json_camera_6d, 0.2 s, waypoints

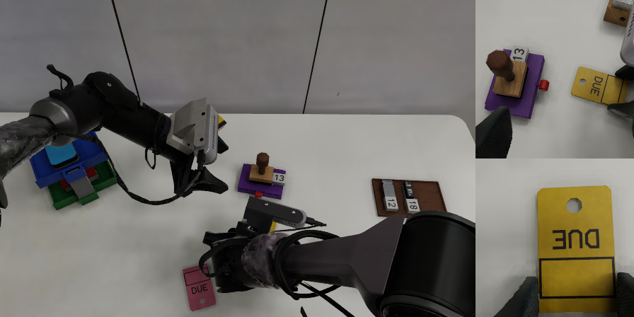R 34 165 717, 17 13 98, 94 26 -20, 45. L -30 13 642, 70 42 57, 1 80 -60, 74. Camera 688, 0 -59 -80
{"right": {"position": [0.034, 0.165, 0.717], "rotation": [0.281, -0.957, 0.075, 0.945, 0.262, -0.197], "gripper": 0.045}, "left": {"position": [-0.030, 0.013, 0.642], "rotation": [0.709, -0.429, -0.559, 0.013, 0.802, -0.598], "gripper": 0.074}}

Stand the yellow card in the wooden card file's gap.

{"right": {"position": [0.039, 0.144, 0.681], "rotation": [0.287, -0.950, 0.126, 0.945, 0.260, -0.197], "gripper": 0.040}, "left": {"position": [-0.030, 0.013, 0.643], "rotation": [0.709, -0.429, -0.560, 0.015, 0.802, -0.597], "gripper": 0.075}}
